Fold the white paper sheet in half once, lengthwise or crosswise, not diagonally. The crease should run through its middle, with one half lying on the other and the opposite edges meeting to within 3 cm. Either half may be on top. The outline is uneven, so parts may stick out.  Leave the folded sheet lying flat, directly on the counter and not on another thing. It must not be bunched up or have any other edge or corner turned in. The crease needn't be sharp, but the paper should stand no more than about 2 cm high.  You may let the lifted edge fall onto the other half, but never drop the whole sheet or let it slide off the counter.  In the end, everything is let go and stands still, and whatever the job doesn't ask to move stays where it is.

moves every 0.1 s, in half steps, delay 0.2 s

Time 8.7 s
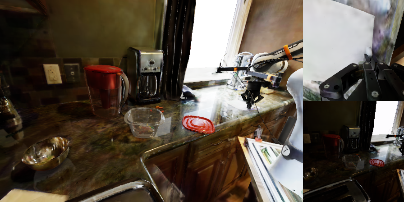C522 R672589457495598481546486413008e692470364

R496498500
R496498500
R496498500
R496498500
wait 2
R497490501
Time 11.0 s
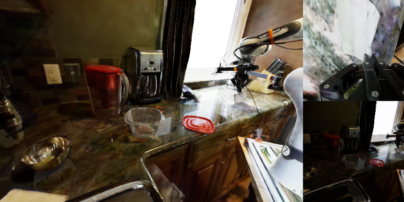C522 R659566475502598480550482415008e682466376

R497556550497506485493
R495546549497506485493
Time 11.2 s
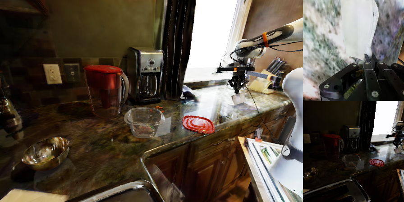C522 R658570478505598479550479416008e680469381

R496534552498504486493
R499522545498504486493
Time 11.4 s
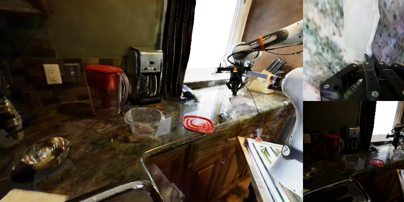C522 R656575481506597478549478416008e680472385

R502510539498504486493
R508502529497506487493
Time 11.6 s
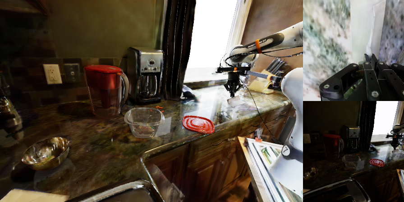C522 R655578483507597478549477416008e679474388

R510496523499506488493
R513494518499506488493
